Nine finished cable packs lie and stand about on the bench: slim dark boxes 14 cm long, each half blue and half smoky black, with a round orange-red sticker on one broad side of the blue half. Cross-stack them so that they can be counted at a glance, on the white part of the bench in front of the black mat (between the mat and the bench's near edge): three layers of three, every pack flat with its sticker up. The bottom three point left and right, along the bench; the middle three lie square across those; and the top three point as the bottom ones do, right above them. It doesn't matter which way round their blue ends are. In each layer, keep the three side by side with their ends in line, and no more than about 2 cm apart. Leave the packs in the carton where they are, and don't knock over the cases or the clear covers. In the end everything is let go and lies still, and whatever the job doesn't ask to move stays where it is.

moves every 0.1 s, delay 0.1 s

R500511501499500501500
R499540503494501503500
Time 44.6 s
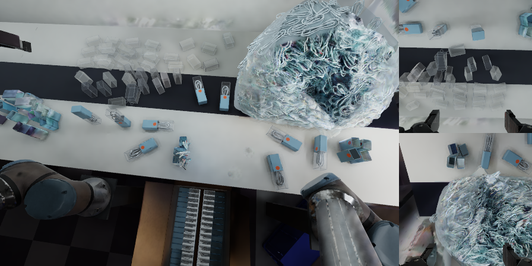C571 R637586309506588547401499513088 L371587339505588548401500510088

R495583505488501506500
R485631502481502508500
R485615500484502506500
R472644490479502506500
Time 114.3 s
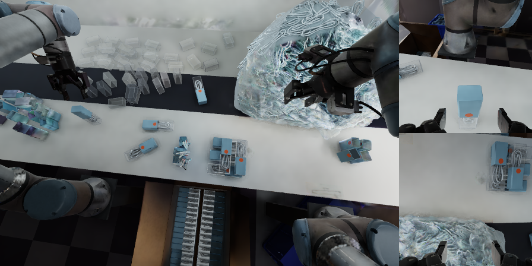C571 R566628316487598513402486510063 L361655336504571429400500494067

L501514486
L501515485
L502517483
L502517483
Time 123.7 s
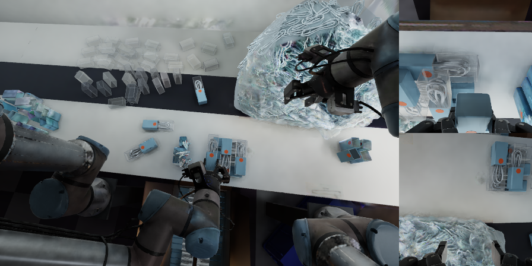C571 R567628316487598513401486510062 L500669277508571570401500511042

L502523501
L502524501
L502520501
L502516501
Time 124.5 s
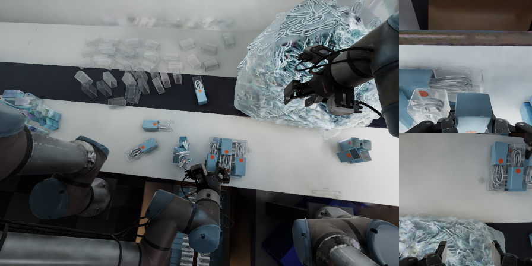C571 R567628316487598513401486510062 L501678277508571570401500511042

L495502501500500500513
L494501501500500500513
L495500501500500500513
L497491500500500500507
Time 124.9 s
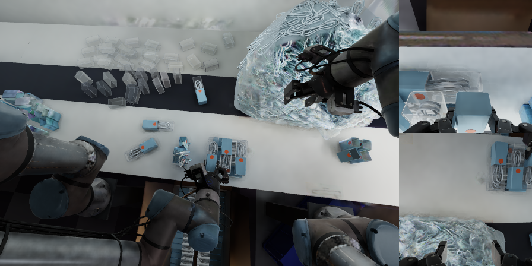C571 R567628316487598513401486510062 L500678277508571570401500511052

L498484500
L499467500
L500452500
L501443504498499501500
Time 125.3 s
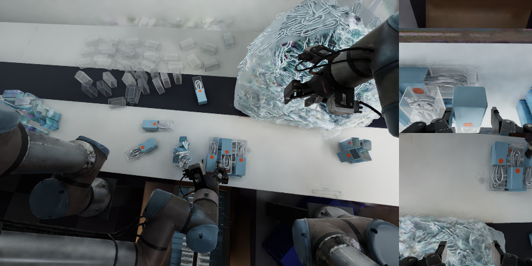C571 R567628316487598513401486510062 L499675277507571571401499511055

L501439509497497502500
L500447511497497502507
L500456511497497502507
L500470508497498501507
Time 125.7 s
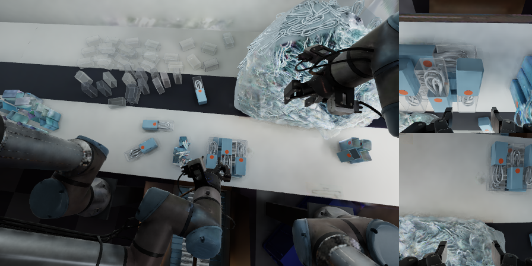C571 R567628316487598513401486510062 L500662279506572570400498510055

L500482506498499501507
L500490503
L500495502
L500497501
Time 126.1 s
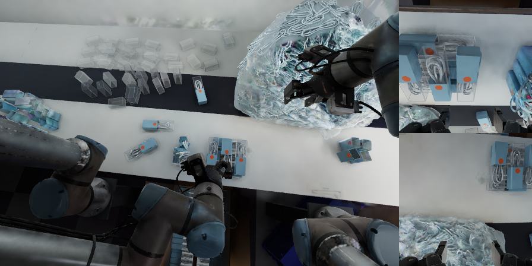C571 R567628316487598513401486510062 L499656280504573568400498509062

L500498501
hold
hold
hold
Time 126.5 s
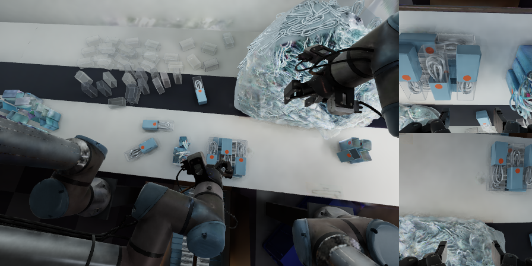C571 R567628316487598513401486510062 L499656280504573568400497509062

L500501503499499500500
L500506513496496502500
L500512527491493505500
L500520545486489508500
L499527564480486510500
L498533581474484509500
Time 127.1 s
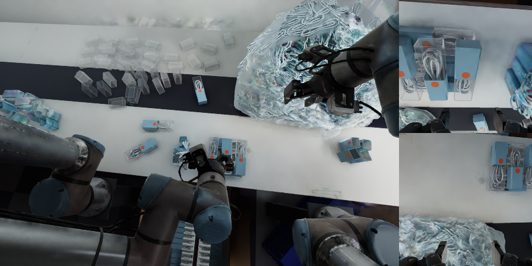C571 R567628316487598513401486510062 L499658286498577563400494504062

L497537597469483507500
L494538611466483503500
L490538622464483498500
L491528597473488497500
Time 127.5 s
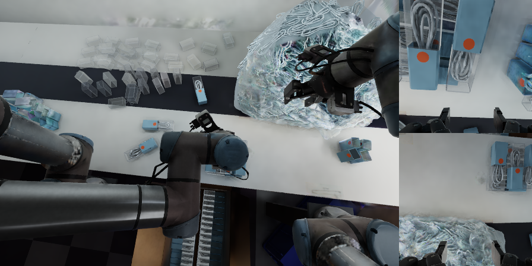C571 R567628316487598513401486510062 L499666308485590542401487492062

L487526602474489493500
L482524604476490490500
L477522610477491487500
L473520609480491485500
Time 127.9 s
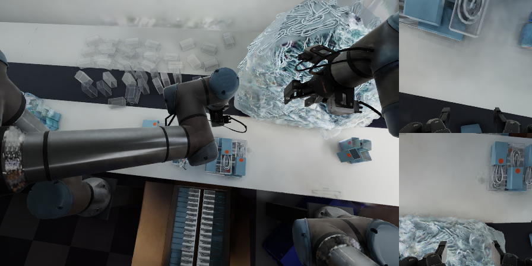C571 R567628316487598513401486510062 L496673333486597518402489484062

L472516597484493485500
L476512575489495488500
L483509550493497492500
L490506529496498495500
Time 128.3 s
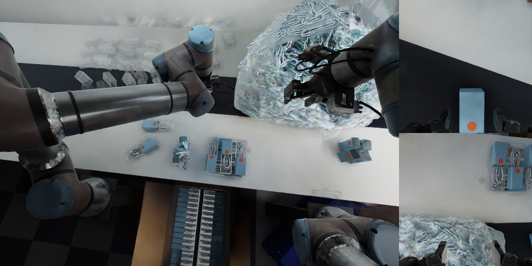C571 R567628316487598513401486510062 L490676357497600503402498479062

L495504515498499498500
L498503507
L499503503
L499503501
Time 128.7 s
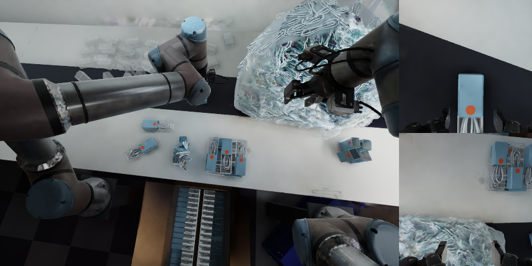C571 R567628316487598513401486510062 L488677362500600500402500478062

L499503500
L500502499
hold
hold
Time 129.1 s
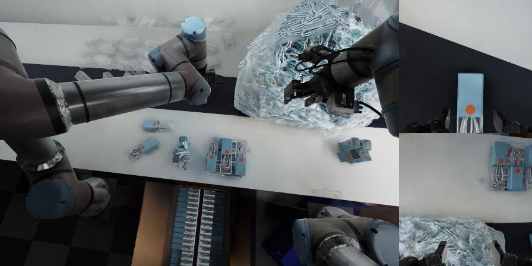C571 R567628316487598513401486510062 L488677362500600500402500478062

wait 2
L501506500
L501512500
L501514501
L500518501
L500520501
